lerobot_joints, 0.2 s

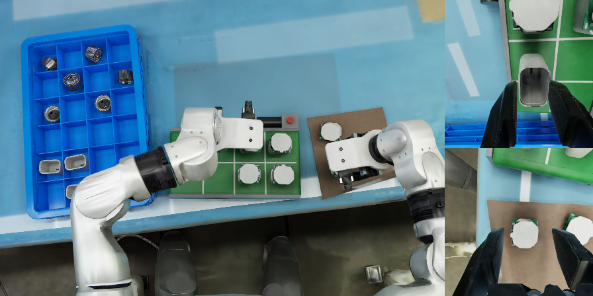R joints -60 -67 58 26 15 -8 81, 287 -208 66, -8 35 -93, 98 20 -1, 48. L joints -94 31 -78 10 -23 63 -60, 323 29 94, 10 -8 -99, -99 1 -10, 27. Camera 159 -10 859, 19 4 -98, 2 -100 -3
{"right_j1.pos": -60.5, "right_j2.pos": -66.7, "right_j3.pos": 58.1, "right_j4.pos": 25.8, "right_j5.pos": 14.7, "right_j6.pos": -7.5, "right_j7.pos": 80.9, "right_grip.pos": 57, "left_j1.pos": -93.6, "left_j2.pos": 31.2, "left_j3.pos": -78.5, "left_j4.pos": 9.6, "left_j5.pos": -23.4, "left_j6.pos": 63.4, "left_j7.pos": -60.4, "left_grip.pos": 32}

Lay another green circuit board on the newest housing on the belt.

{"right_j1.pos": -59.4, "right_j2.pos": -63.7, "right_j3.pos": 58.8, "right_j4.pos": 35.9, "right_j5.pos": 12.1, "right_j6.pos": -16.6, "right_j7.pos": 80.3, "right_grip.pos": 58, "left_j1.pos": -89.8, "left_j2.pos": 27.8, "left_j3.pos": -78.4, "left_j4.pos": 12.9, "left_j5.pos": -23.1, "left_j6.pos": 63.4, "left_j7.pos": -56.7, "left_grip.pos": 20}
